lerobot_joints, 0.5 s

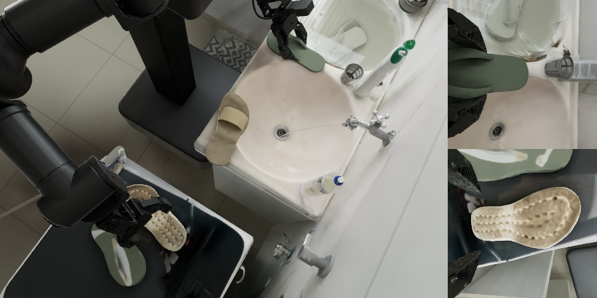R joints 71 -62 -61 -100 98 -59 -6, 219 -609 116, 30 4 -95, 25 96 12, 95. L joints 35 22 -14 -131 30 40 31, 296 170 6, 67 -3 -74, -3 -100 2, 72. Camera 377 -528 996, -13 23 -96, 85 52 1
{"right_j1.pos": 70.5, "right_j2.pos": -61.8, "right_j3.pos": -60.6, "right_j4.pos": -99.5, "right_j5.pos": 97.7, "right_j6.pos": -59.3, "right_j7.pos": -6.1, "right_grip.pos": 100, "left_j1.pos": 34.9, "left_j2.pos": 21.7, "left_j3.pos": -14.1, "left_j4.pos": -130.6, "left_j5.pos": 30.5, "left_j6.pos": 39.6, "left_j7.pos": 31.0, "left_grip.pos": 76}

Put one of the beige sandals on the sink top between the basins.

{"right_j1.pos": 68.2, "right_j2.pos": -65.0, "right_j3.pos": -46.6, "right_j4.pos": -96.5, "right_j5.pos": 100.7, "right_j6.pos": -46.2, "right_j7.pos": -6.3, "right_grip.pos": 100, "left_j1.pos": 11.9, "left_j2.pos": 12.0, "left_j3.pos": -25.2, "left_j4.pos": -127.6, "left_j5.pos": 32.5, "left_j6.pos": 67.9, "left_j7.pos": 40.1, "left_grip.pos": 64}
